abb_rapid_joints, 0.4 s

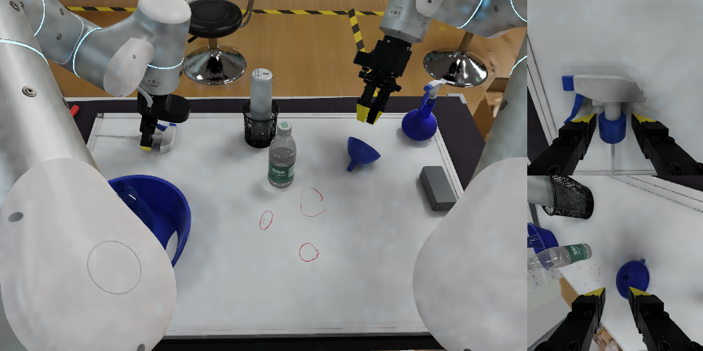R joints -129 35 -34 61 -10 2 48, 816 -224 128, -52 33 -79, 38 -74 -56, 34. L joints 130 37 29 79 60 44 -25, 847 289 31, 2 26 -96, -100 1 -2, 53. Camera 69 33 813, 64 -2 -76, -2 -100 2
T_ROB_R: MoveAbsJ [-128.8,34.8,-33.9,61.5,-10.2,2.1,47.9], vmax, fine, tool0;
T_ROB_R: g_MoveTo 34.4;
T_ROB_L: MoveAbsJ [129.8,36.8,29.4,79.2,59.6,43.9,-25.4], vmax, fine, tool0;
T_ROB_L: g_MoveTo 52.8;

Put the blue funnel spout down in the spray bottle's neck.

T_ROB_R: MoveAbsJ [-127.2,34.1,-35.6,66.2,-11.3,7.4,47.5], vmax, fine, tool0;
T_ROB_R: g_MoveTo 33.8;
T_ROB_L: g_MoveTo 53.6;
